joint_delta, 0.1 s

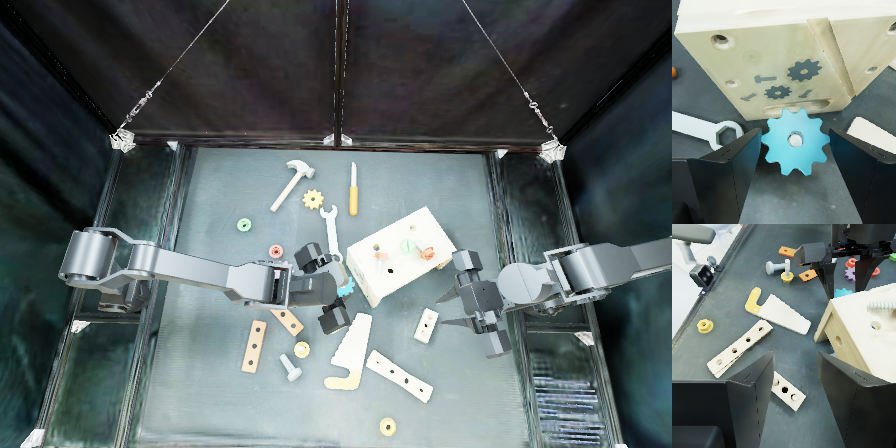R joints 34 47 43 -41 0 0, -53 -210 185, -15 69 -70, 98 21 0, 33. L joints -21 109 68 -9 -17 -19, 22 -19 69, 26 -62 -74, -92 -38 0, 52. Camera -158 2 889, 37 -1 -93, 0 -100 1

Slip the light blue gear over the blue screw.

R500500500500500500501 L501501496507502503496
